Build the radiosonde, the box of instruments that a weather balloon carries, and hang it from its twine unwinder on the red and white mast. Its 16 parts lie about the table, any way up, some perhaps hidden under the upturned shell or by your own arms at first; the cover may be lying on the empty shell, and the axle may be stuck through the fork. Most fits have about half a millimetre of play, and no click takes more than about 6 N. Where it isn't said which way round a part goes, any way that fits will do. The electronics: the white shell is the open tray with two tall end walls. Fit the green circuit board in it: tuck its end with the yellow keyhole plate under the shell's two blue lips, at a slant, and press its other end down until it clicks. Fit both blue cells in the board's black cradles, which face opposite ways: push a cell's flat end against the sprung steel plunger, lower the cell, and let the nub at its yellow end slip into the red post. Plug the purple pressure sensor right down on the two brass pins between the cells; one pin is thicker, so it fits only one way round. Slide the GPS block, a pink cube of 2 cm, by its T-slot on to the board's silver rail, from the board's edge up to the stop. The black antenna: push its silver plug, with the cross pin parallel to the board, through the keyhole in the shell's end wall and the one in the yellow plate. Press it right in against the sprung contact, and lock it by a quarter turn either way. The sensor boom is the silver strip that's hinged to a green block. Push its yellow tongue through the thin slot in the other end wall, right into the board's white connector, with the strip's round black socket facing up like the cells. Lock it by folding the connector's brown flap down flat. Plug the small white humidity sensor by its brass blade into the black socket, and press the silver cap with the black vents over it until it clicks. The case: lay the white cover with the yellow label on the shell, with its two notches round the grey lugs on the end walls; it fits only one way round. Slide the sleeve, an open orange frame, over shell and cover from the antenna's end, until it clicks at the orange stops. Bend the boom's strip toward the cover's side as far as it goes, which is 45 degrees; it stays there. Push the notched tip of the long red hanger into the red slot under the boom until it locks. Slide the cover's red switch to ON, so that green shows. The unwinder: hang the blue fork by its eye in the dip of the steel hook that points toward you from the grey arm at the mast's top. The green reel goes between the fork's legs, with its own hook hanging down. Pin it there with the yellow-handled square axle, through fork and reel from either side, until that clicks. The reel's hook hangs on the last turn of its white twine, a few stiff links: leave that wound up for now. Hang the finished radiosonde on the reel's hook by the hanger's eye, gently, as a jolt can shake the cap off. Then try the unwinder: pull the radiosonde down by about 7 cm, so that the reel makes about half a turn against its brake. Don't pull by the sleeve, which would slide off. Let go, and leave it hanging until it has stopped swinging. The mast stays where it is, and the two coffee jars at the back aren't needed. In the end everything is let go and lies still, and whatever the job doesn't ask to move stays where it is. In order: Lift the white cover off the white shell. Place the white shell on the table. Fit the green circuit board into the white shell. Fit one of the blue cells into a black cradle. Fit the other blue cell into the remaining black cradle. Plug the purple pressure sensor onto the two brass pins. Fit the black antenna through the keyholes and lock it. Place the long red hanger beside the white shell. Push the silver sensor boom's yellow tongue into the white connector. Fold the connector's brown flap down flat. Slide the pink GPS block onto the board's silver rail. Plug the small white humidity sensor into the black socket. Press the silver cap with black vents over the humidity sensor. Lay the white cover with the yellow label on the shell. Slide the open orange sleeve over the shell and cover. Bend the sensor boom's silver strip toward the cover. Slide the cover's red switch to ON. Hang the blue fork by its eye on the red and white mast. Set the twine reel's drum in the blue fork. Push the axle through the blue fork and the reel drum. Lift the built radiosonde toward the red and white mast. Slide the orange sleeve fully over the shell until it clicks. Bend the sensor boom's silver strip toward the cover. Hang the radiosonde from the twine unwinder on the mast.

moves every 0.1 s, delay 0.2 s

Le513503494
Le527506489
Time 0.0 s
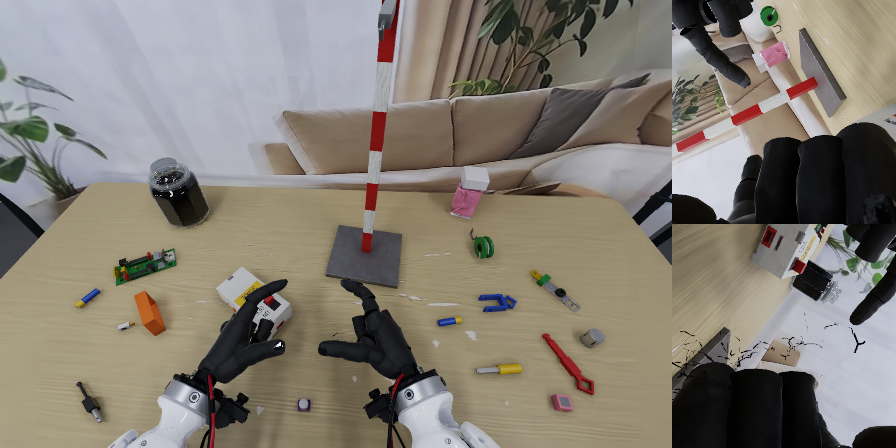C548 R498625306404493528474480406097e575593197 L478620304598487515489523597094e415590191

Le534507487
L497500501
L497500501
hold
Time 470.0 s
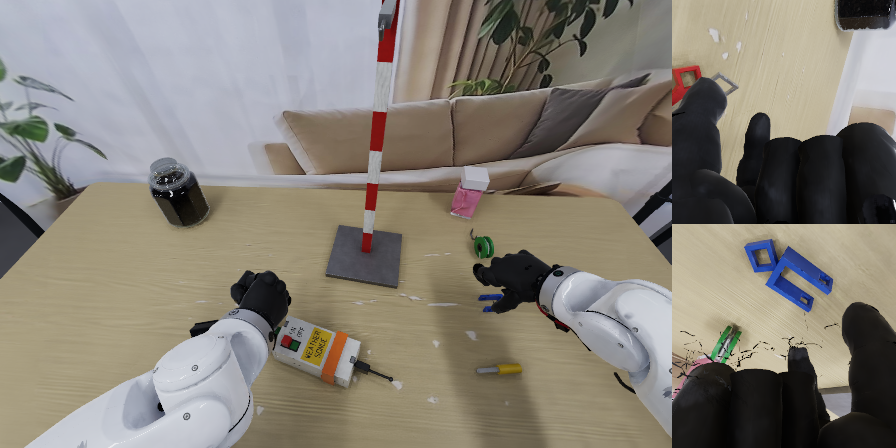C548 R579638329472596500503501400041e599580215 L460627316451585519537501593031e401584226

R507499503500499499500 L501498500
R507499503 L501498500
R507499503500499499500 L501498500
R504499503
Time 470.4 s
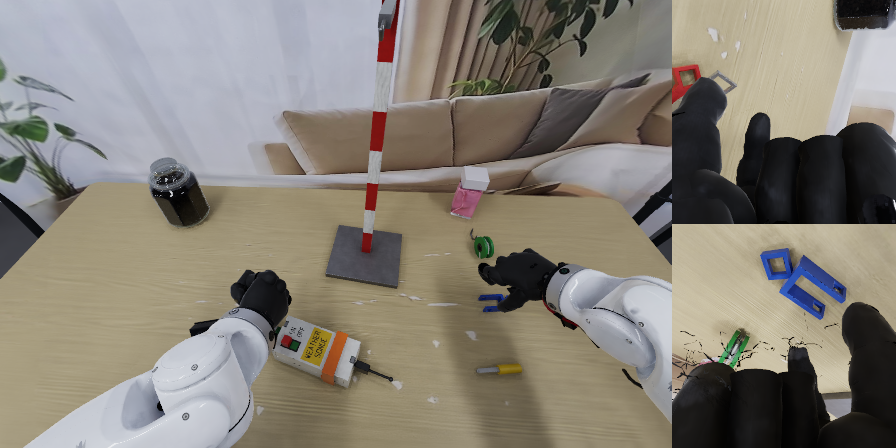C548 R582638329473596499504500400041e600579216 L460626316451585519537501593031e401584226

R501499503
R500498502
R499498501
R499498501
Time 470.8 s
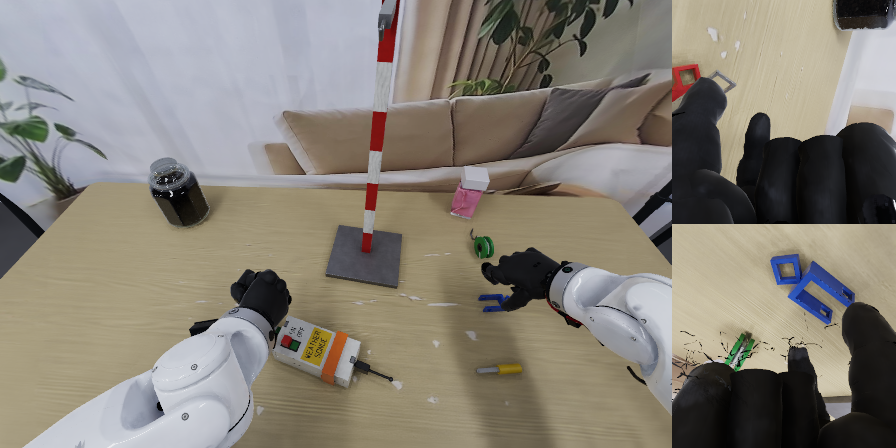C548 R584638330474597499505500400041e601578217 L460626316452585519537501593031e401584226

R499498502
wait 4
R505509501
R509516502500501500500
R510520500
R507515500
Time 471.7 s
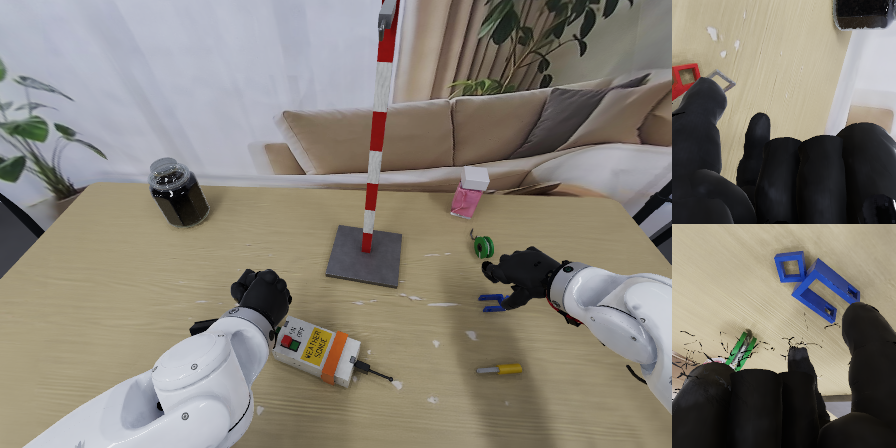C548 R585639331474597500505501400041e600579217 L460626316452585519537501593031e401584226

R505512500
R503510501
R502510500
R502509500
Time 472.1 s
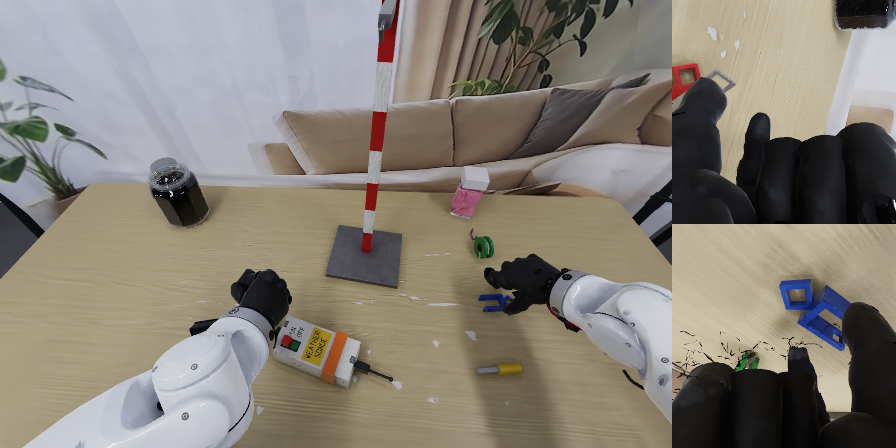C548 R588645331474597499504501400041e599579219 L460626316452585519537501593031e401584226

R502508500
R502508500
R502507500
R501504500
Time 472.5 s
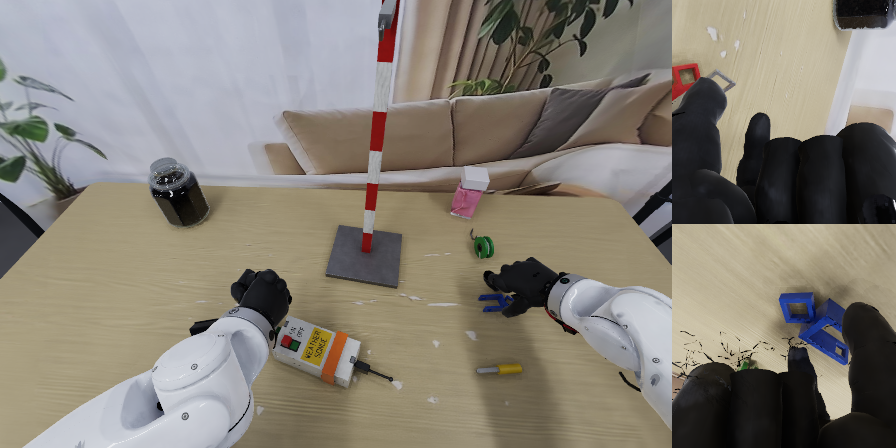C548 R589648331474597499504500400041e599580220 L460626316452585519537501593031e401584226

hold
hold
hold
hold
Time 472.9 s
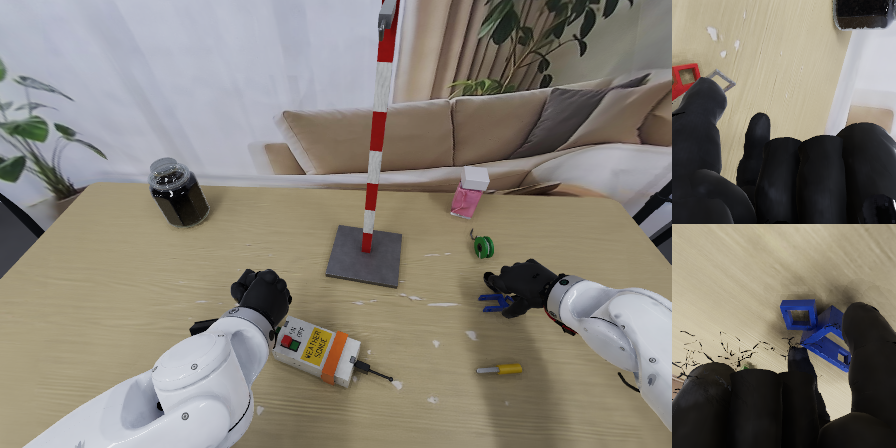C548 R589649331474597499504500400041e598580220 L460626316452585519537501593031e401584226

R499502499
R499503500
R499504500
R500504500
R500502500
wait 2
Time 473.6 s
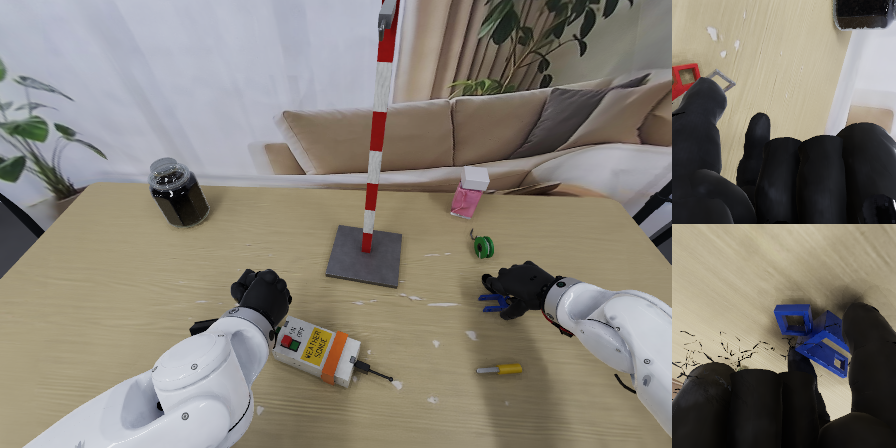C548 R588651331474597499504500400041e598580221 L460626316452585519537501593031e401584226

hold
R498501500501501500491
R495501500501501500491
R495502499500500500463
R498501499499500500467
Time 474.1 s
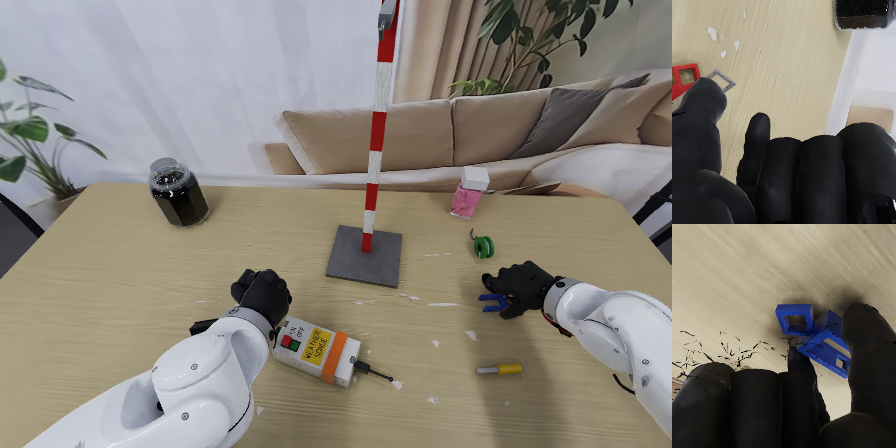C548 R588651332474597500503501400038e598580220 L460626316452585519537501593031e401584226

R500501498499500499474
R500501498500500499474
R500501499500500500474
R500502499
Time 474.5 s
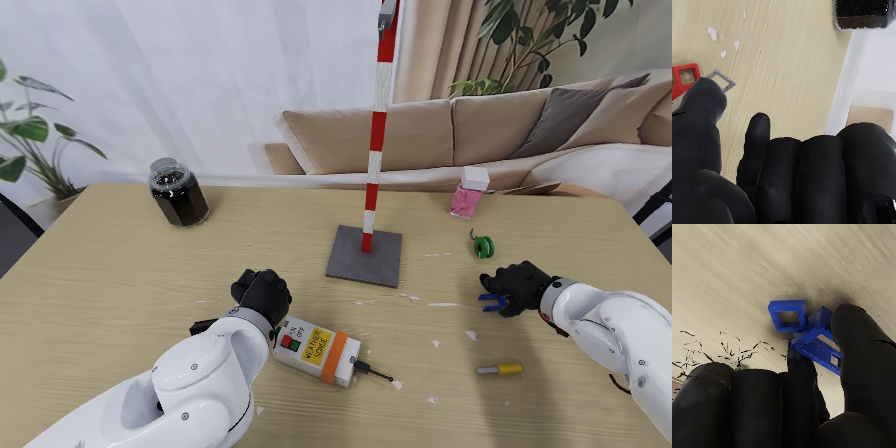C548 R587651332474597500503501400031e597581220 L460626316452585519537501593031e401584226

R501501499
hold
hold
hold
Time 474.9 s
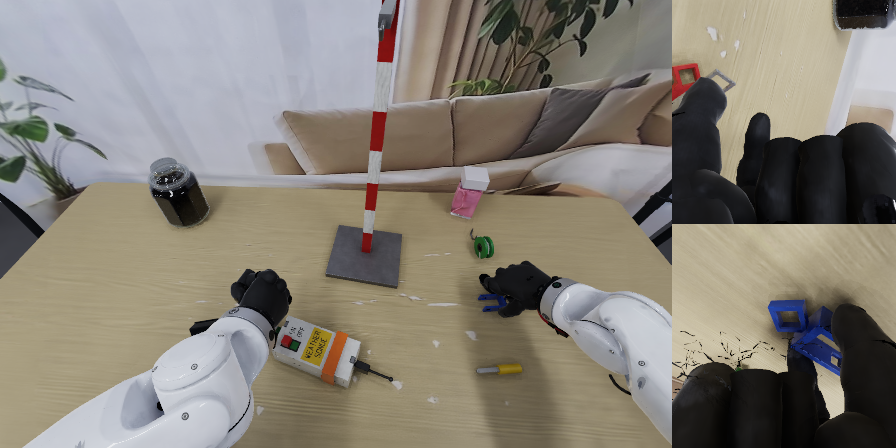C548 R587651332474597500503501400031e598581220 L460626316452585519537501593031e401584226

hold
R500487499
R500472499
R492456503504496496490
R484450503507493493490
R475452501510491490490
R471455501512490488490
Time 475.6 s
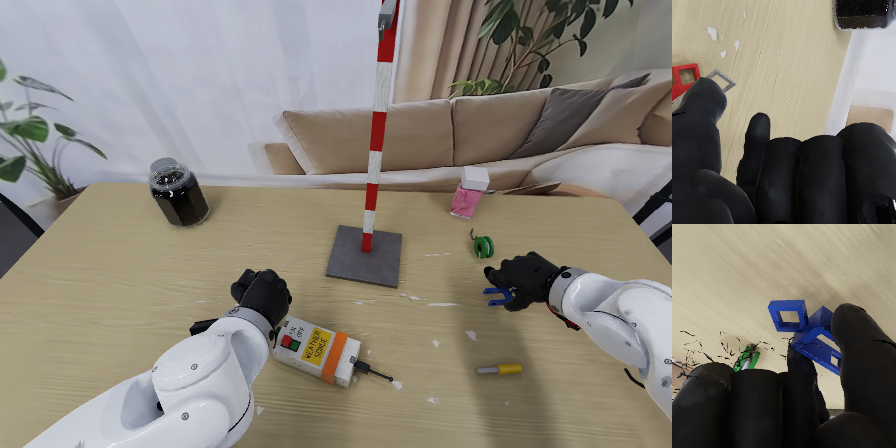C548 R586640331478597501506502400031e601578217 L460626316452585519537501593031e401584226

R468457500512489488490
R467457499511488488490
R468457499511489487490
R467457499512489487490
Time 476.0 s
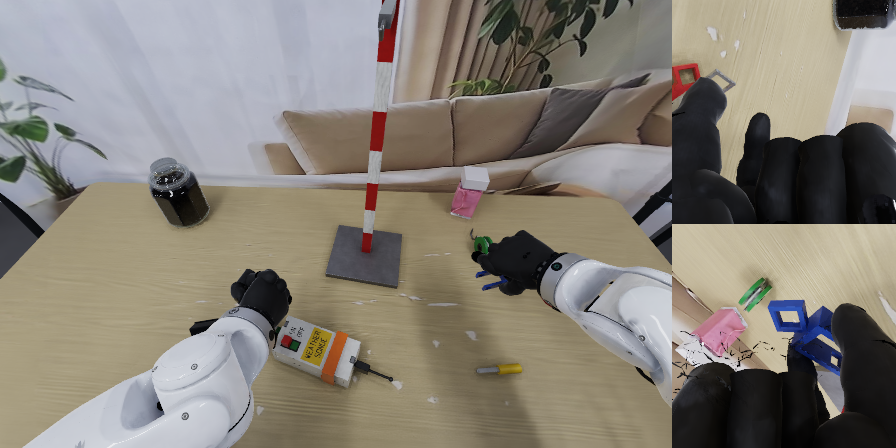C548 R576623331494599514521515403031e604575213 L460626316452585519537501593031e401584226

R467457499512488488490
R467457499511488488490
R468456500511489488490
R467456500512489488490
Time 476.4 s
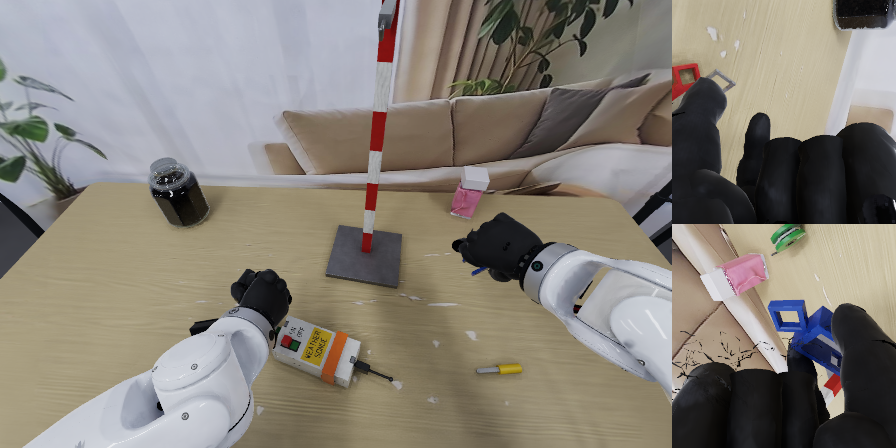C548 R564607331509595529539523411031e607572214 L460626316452585519537501593031e401584226

R468456500512489488490
R468456499511489488490
R468455499511489488490
R468455499512488488490
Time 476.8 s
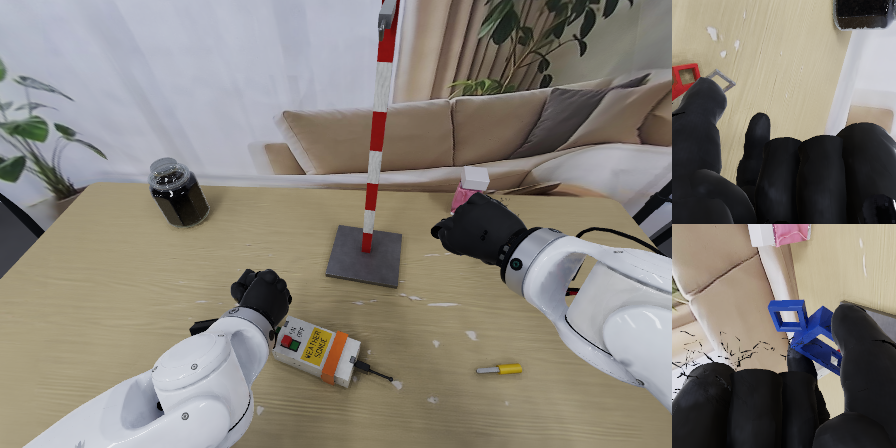C548 R552591331521587545556527422031e608570218 L460626316452585519537501593031e401584226

R469456500512488488490
R468456499512489488490
R468455499512489488490
R468455499512489488490
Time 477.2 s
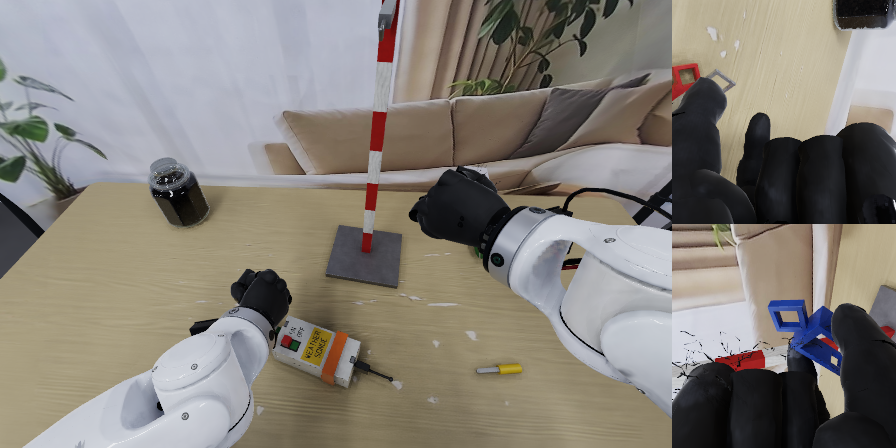C548 R541574330528574561572526435031e608568225 L460626316452585519537501593031e401584226

R468455499512488488490
R467456498512488488490
R468455498512489488490
R468455498511489488490
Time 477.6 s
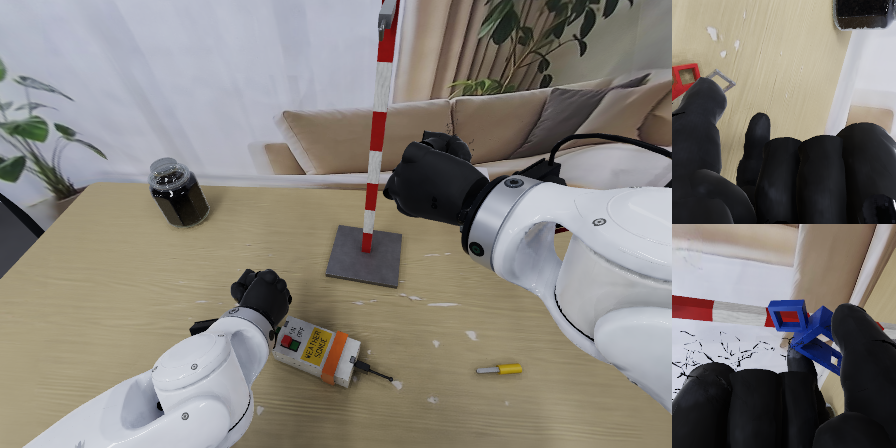C548 R529558330530558576585521451031e606566234 L460626316452585519537501593031e401584226

R468455498512488487490
R469455498512489487490
R470457499511489488490e497467531
R469456499512489488490e499461529
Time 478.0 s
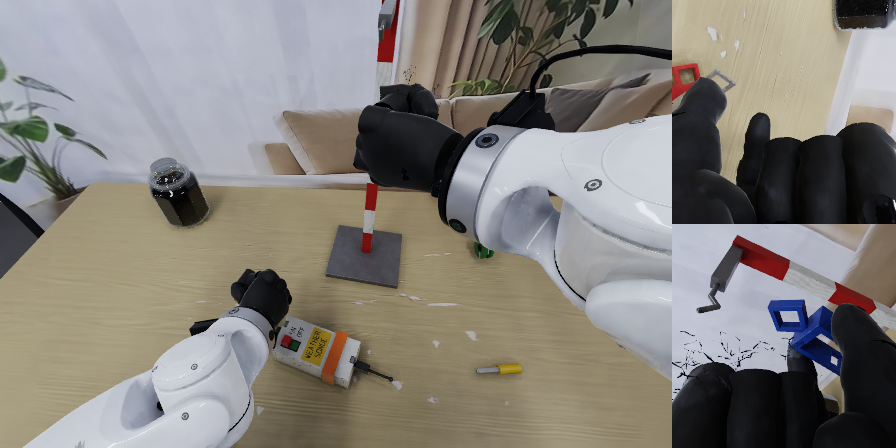C548 R517541330526540588594510467031e603561246 L460626316452585519537501593031e401584226

R483472500508494492490
R494489499503498497490
R499499499
R499499499
